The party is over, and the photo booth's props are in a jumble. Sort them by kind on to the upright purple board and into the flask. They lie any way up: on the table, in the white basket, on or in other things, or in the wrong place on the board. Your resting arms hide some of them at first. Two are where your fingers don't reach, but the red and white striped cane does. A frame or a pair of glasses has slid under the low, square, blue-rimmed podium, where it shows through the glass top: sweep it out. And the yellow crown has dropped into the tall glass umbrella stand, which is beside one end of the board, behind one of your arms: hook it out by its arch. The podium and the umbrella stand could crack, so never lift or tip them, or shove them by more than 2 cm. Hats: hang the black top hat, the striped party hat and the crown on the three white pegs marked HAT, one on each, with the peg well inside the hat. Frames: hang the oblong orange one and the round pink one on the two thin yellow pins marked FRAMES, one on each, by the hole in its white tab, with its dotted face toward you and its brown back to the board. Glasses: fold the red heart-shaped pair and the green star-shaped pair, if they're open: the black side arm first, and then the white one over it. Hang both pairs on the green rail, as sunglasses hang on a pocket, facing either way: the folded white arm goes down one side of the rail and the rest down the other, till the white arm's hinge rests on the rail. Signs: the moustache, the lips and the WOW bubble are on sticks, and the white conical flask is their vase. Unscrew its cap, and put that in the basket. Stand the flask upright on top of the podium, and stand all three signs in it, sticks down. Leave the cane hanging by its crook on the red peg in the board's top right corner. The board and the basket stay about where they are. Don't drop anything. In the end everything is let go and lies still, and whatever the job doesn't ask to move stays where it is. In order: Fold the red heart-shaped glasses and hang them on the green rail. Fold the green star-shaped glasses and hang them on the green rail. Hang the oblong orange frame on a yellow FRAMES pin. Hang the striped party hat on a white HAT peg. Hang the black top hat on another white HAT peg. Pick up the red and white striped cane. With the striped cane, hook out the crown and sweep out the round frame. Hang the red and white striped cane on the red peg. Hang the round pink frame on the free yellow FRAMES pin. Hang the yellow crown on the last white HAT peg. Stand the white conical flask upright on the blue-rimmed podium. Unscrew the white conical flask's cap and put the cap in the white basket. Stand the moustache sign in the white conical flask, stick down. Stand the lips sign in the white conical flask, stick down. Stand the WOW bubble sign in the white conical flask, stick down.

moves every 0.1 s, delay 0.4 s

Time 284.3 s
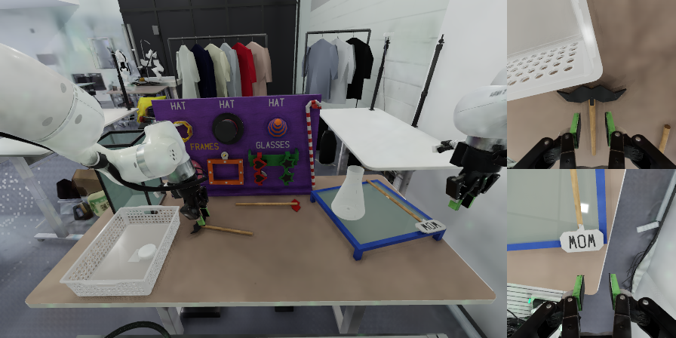C529 R635601374500600500597500522031e601502264 L451630401525597493525500597031e406510305

L502507500
L502508500
L502508500
L501505500
hold
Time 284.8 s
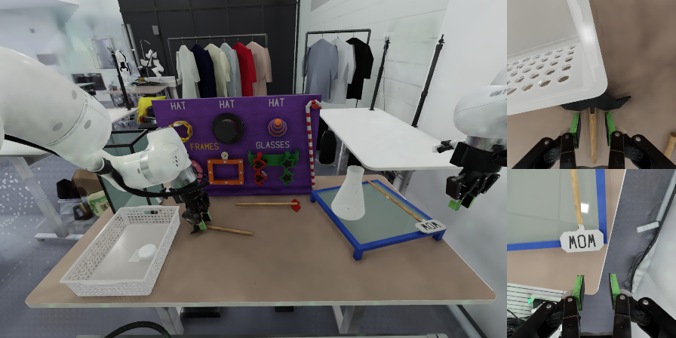C529 R635601374500600500597500522031e601502264 L452635401525597493525500597031e407511307

hold
hold
hold
L500500500499500500468
L500500500499500500468
